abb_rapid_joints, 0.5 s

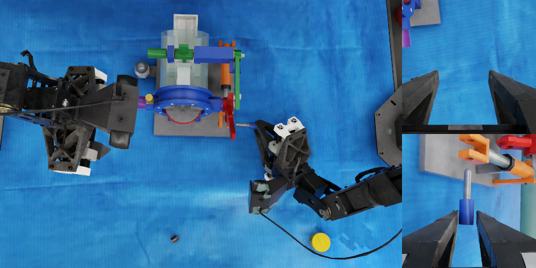R joints 32 21 48 -82 64 82, 7 -134 52, 73 52 -45, 51 3 86, 12. L joints -6 -14 30 -1 54 0, -39 132 192, -5 -33 -94, -99 10 2, 39. Camera -168 -2 809, 21 -2 -98, 1 -100 2
T_ROB_R: MoveAbsJ [32.4,21.2,47.6,-82.4,63.9,81.8], vmax, fine, tool0;
T_ROB_R: g_MoveTo 12.0;
T_ROB_L: MoveAbsJ [-5.8,-14.0,30.2,-1.2,54.2,0.4], vmax, fine, tool0;
T_ROB_L: g_MoveTo 38.9;

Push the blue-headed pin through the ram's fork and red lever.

T_ROB_R: MoveAbsJ [31.7,21.6,46.8,-82.8,64.2,81.4], vmax, fine, tool0;
T_ROB_R: g_MoveTo 0.0;
